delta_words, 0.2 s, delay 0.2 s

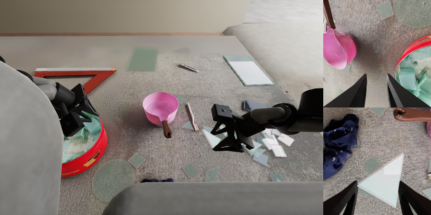R 166 420 267, -60 80 5, 7 -1 100, 53. L -211 369 320, 40 89 21, -78 45 -43, 26. Base. Camera 603, 0 72 70, 100 0 0

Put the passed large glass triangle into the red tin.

R left 40 up 17 away 25 tipaway 1 ccw 1 tipleft 5 close 5 L right 45 up 16 away 7 tipaway 1 cw 7 tipright 3 open 1 B500500500
